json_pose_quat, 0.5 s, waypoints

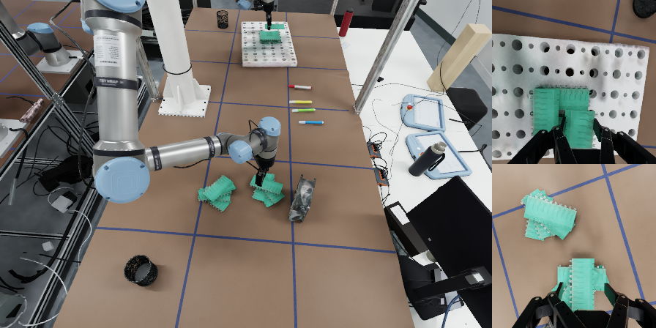R 463 -554 73, -1 -6 -100, 30 95 -6, 87. L 463 704 105, 9 8 -99, -11 99 7, 60. Camera 419 -1140 1004, -3 57 -82, 100 7 1
{"right": {"position": [0.463, -0.554, 0.073], "rotation": [0.000, 0.152, 0.988, -0.031], "gripper": 0.087}, "left": {"position": [0.463, 0.704, 0.105], "rotation": [0.050, -0.054, 0.997, 0.039], "gripper": 0.060}}

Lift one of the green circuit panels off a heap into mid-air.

{"right": {"position": [0.450, -0.548, 0.059], "gripper": 0.065}, "left": {"position": [0.443, 0.702, 0.096], "gripper": 0.026}}
